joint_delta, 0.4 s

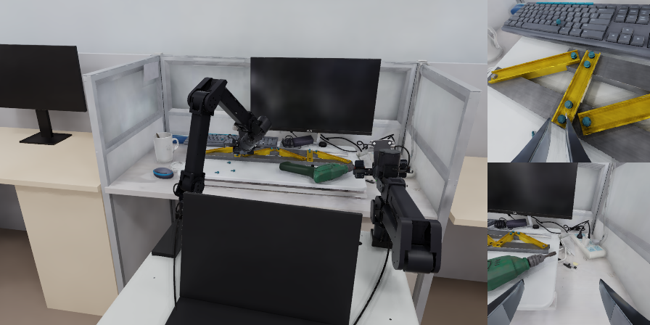R joints 6 2 2 -4 5 -6, 243 -293 111, 99 2 -11, 3 -99 11, 88. L joints -26 103 63 -19 -45 -41, 414 236 40, 60 48 -63, 52 -84 -15, 17. Camera -964 -97 593, 90 20 -39, 22 -98 1

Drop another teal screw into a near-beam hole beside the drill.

L504437497390529649505
